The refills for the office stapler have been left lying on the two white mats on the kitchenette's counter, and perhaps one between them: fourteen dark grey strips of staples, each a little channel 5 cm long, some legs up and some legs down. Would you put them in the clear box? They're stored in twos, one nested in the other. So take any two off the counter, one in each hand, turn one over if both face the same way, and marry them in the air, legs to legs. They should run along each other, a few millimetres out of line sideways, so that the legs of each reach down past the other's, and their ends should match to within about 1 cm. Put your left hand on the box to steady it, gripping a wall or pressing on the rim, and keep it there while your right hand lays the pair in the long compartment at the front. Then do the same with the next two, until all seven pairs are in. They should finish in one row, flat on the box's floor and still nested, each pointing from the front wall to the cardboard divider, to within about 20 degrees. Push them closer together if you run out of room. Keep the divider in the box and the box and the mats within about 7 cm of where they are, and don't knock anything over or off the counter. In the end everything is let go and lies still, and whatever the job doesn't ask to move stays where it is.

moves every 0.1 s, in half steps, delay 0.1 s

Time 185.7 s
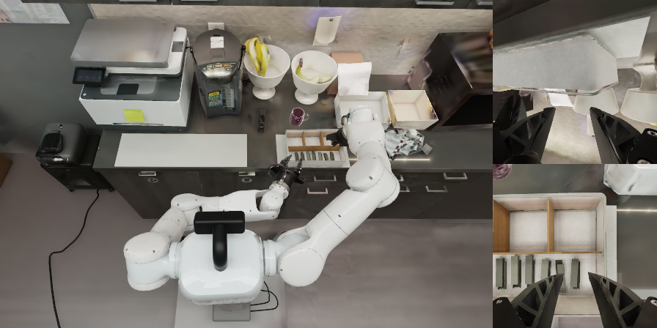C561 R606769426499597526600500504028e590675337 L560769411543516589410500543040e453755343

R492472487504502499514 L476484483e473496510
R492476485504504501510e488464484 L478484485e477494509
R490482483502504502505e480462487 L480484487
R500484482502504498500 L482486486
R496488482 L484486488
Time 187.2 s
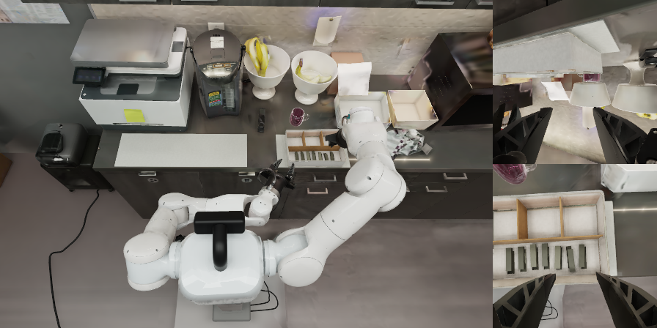C561 R601759418501596529600499500043e584660329 L550764402543516589410500544045e442756343

L498494500
L500494500
L500496502
hold
hold
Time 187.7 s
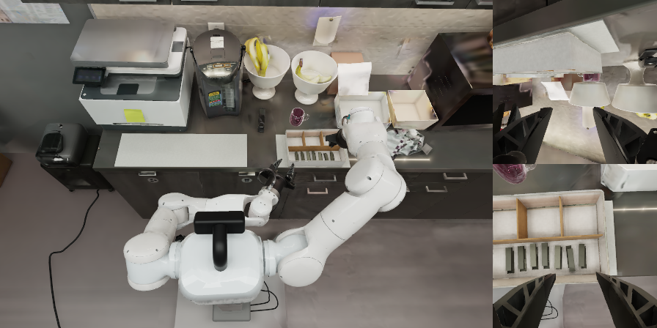C561 R601759418501596529600499500043e584660329 L549763402543516589410500544045e442756343

hold
hold
hold
hold
hold
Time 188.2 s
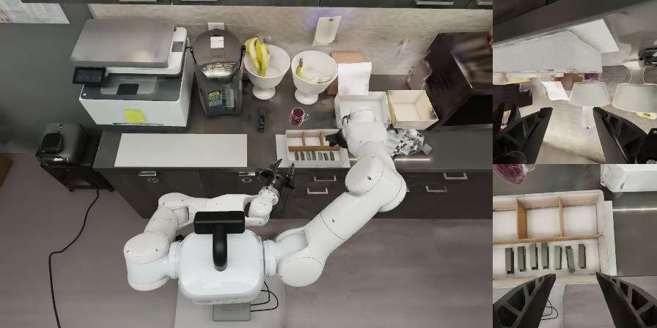C561 R602759418501596529600499500043e584660329 L549763402543516589410500543045e442756343

hold
hold
hold
hold
hold
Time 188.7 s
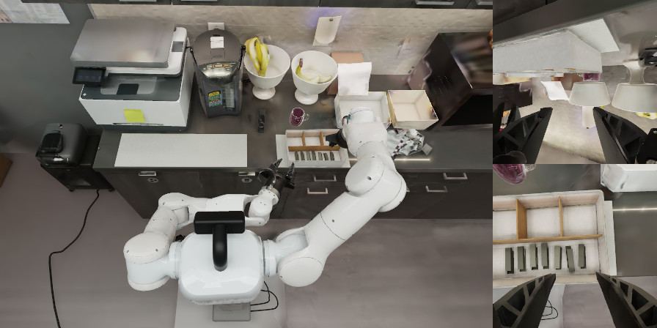C561 R602759418501596529600499500043e584660329 L549763403543516589410500543045e442756343

done
